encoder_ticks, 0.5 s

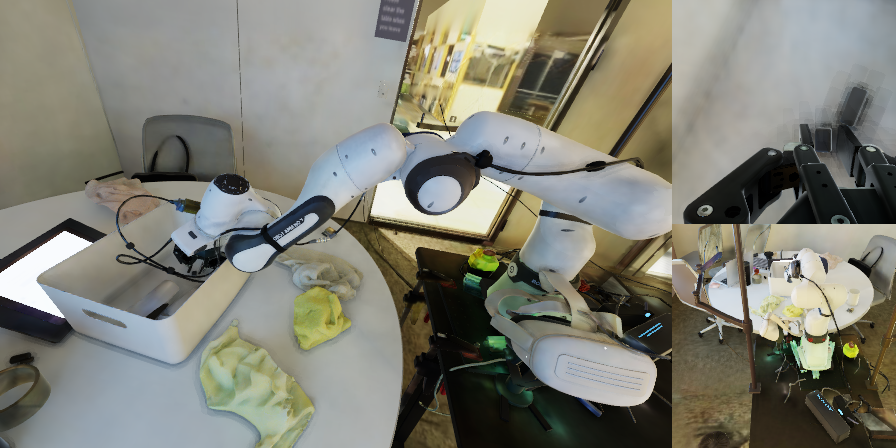R joints 5 78 -4 -54 -9 157 -102, 860 22 31, 44 -11 -89, -83 -42 -36, 25. Camera 454 548 594, 5 -85 -53, -98 -15 14
2103,2933,1999,1439,1946,3834,887,25

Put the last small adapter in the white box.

2168,2766,1948,1262,1943,3793,994,25
